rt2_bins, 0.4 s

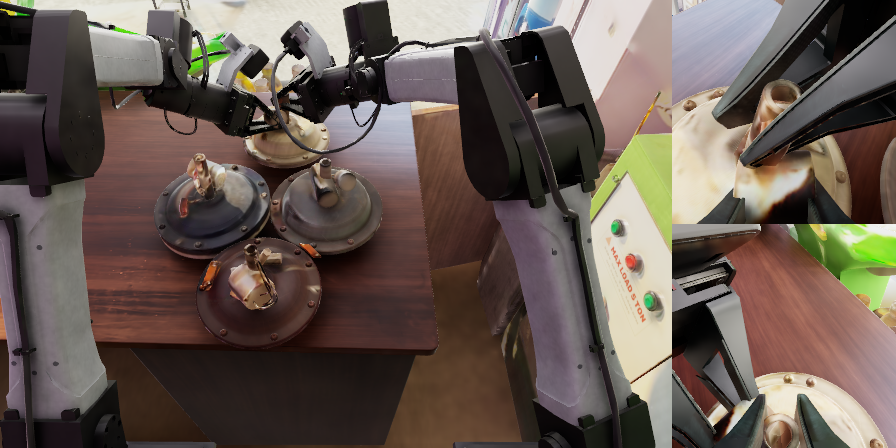R 533 88 111, 30 86 -41, 92 -37 -9, 15. L 509 104 84, 30 -78 -55, -81 -51 29, 24. Camera -85 -1 556, 62 0 -78, 0 -100 0

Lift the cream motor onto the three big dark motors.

0 129 129 178 137 117 127 255 131 126 178 125 108 124 255
